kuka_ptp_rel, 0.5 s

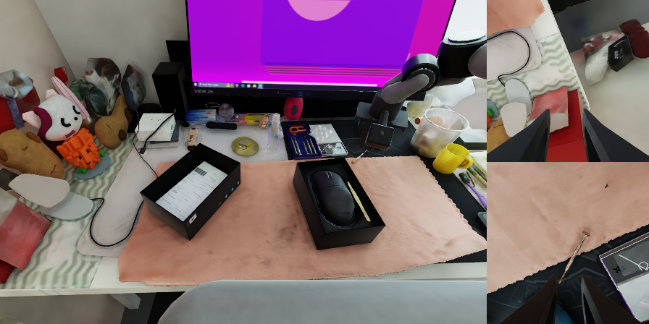R joints -66 52 -62 -80 -22 -46 -72, 508 -244 47, -1 0 -100, 42 91 -1, 21. L joints -102 131 -82 -129 6 -30 -94, 191 371 223, 1 0 -100, -94 34 -1, 28. Torso joints 440. Base. Camera 64 59 444, 69 0 -72, 0 -100 0

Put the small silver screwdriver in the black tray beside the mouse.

R: PTP_REL {A1 2.20, A2 -1.30, A3 0.19, A4 0.96, A5 -3.31, A6 0.23, A7 2.23}
R: GRIP(22.4)
L: GRIP(29.4)
